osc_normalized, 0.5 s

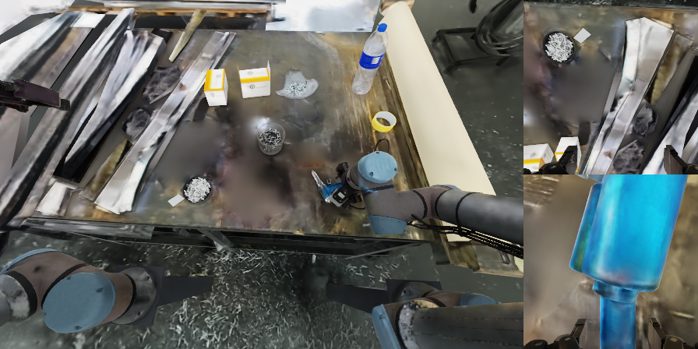R 388 -254 26, 24 -6 -97, -93 -31 -21, 66. L 373 499 433, 46 0 -89, -2 100 -1, 88. Camera 71 23 760, 44 4 -90, 5 -100 -2

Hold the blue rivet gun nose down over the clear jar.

[-0.001, -0.003, -0.001, 0.000, 0.000, 0.000, 0.43, 0.000, 0.000, 0.000, 0.000, 0.000, 0.000, -1.00]
